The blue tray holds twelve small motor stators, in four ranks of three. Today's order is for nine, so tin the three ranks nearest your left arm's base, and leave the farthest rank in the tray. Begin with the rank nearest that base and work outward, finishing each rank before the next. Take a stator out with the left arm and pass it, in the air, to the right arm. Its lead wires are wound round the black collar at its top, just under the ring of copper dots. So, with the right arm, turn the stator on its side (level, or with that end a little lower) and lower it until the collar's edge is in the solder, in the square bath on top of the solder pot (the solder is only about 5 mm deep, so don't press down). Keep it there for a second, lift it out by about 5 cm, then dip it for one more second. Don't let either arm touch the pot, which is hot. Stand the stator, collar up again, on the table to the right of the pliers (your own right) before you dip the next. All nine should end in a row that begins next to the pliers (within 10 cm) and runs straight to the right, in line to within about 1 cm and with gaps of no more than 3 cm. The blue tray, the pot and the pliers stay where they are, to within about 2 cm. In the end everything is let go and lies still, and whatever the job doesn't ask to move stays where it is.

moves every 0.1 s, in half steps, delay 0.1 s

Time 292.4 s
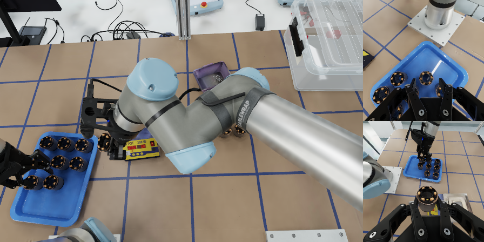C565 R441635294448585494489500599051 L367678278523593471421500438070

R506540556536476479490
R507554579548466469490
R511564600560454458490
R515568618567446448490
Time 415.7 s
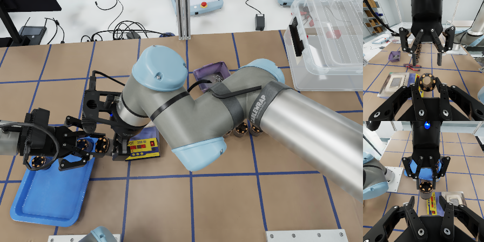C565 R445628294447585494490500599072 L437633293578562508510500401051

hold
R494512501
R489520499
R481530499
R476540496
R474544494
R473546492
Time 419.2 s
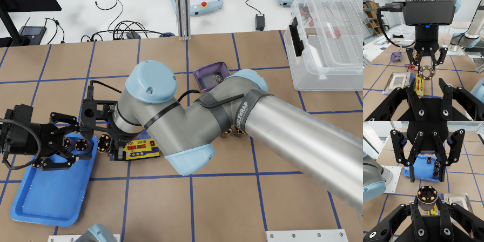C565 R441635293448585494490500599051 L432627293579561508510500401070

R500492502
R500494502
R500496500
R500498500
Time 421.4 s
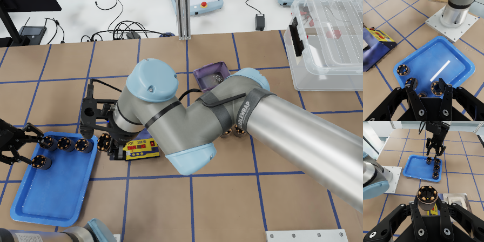C565 R441634294448585495490500599051 L359673298529592474428504431070

L435536498498520509500
L469520500497510505500
L485510500
L494506500
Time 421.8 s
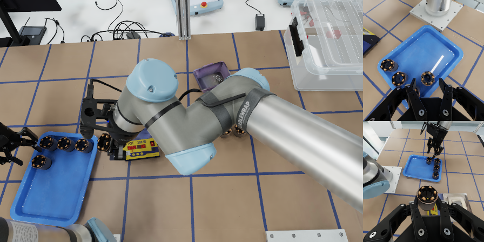C565 R441634294448585495490500599051 L351677298524593471422500437070

hold
hold
hold
hold
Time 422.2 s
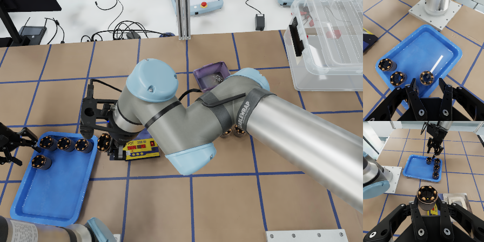C565 R441634294448585495490500599051 L351678298523593470422499438070

R499502504502498500490
R502512516509492496490
R502526534519484487490
R506540556534476479490
R509554578548466467490
R513564600560456458490
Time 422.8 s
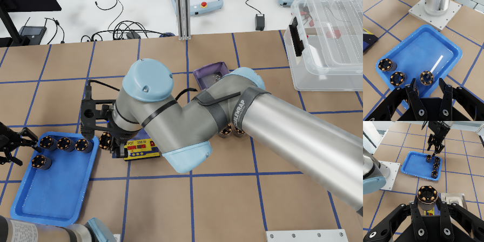C565 R442638298453588499482492598051 L351678298523593470422499438070

R515568618567446448490
R519568631573438438490
R521564639575432430490
R521554643574428424490
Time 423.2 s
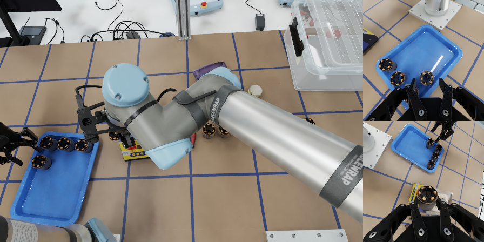C565 R444647312472594517457472586051 L351678298523593470422500438070

R521542641570426418490
R520528635565428414490
R517516626561432413490
R514504612553438415490
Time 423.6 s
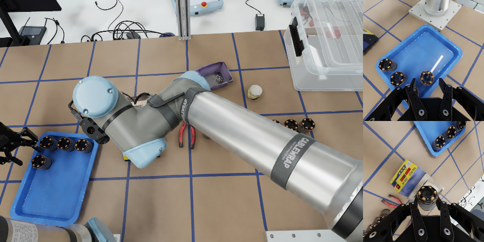C565 R446652329496592540424471559051 L351678298523593470422500438070

R512494596546446418490
R507488579538454429490
R505486563530464439490
R503486545522474455490
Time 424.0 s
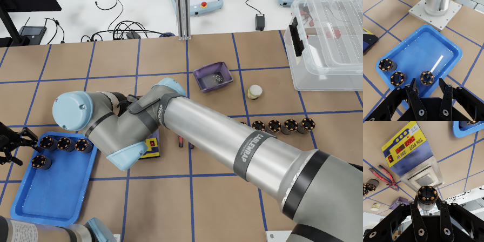C565 R448652339512583555408488538051 L351678298523593470422500438070

R501490529514484472490
R500492516508492483490
R498496509504496493490
R499496504
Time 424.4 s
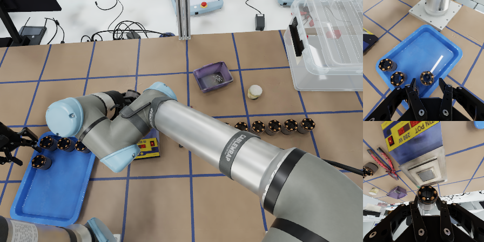C565 R448651343519576562404500529051 L351678298523593470422500438070

hold
hold
hold
hold
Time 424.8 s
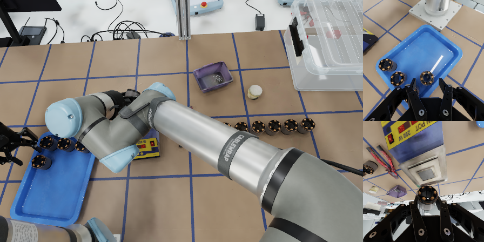C565 R448651343519576563404500529051 L351678298523593470422500438070

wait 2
R500510500
R500518500
R500528500
R500540500
R502546500
R502550500
